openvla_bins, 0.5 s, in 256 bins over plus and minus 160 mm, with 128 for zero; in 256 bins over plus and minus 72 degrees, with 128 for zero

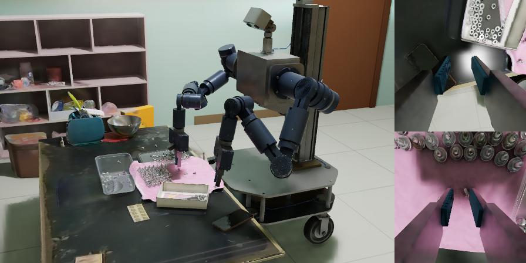R -91 152 1947, -3 96 27, -36 -26 90, 22. L 78 193 1595, -17 93 32, -9 -33 94, 29. Camera 848, 0 -94 -34

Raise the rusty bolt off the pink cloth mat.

132 125 132 112 93 140 62 122 119 145 128 140 126 77
